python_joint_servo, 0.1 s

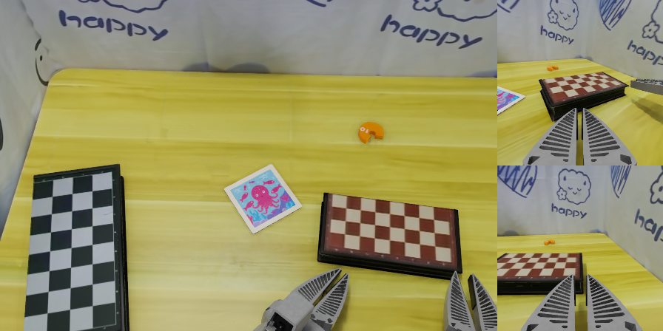R joints -136 7 18 -123 10 12 14, 294 -364 57, 93 -11 -34, -12 -99 0, 20. L joints 99 26 50 -119 -5 11 18, 301 -162 36, 71 -60 -37, -61 -79 11, 7. Camera 35 -16 861, 51 2 -86, 3 -100 0
right.servo_j([-2.368, 0.125, 0.319, -2.151, 0.182, 0.206, 0.249])
right.gripper.move(0.020)
left.servo_j([1.721, 0.454, 0.876, -2.079, -0.096, 0.184, 0.308])
left.gripper.move(0.007)

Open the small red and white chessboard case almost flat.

right.servo_j([-2.380, 0.103, 0.309, -2.149, 0.189, 0.214, 0.232])
left.servo_j([1.697, 0.459, 0.900, -2.063, -0.049, 0.199, 0.306])
left.gripper.move(0.000)
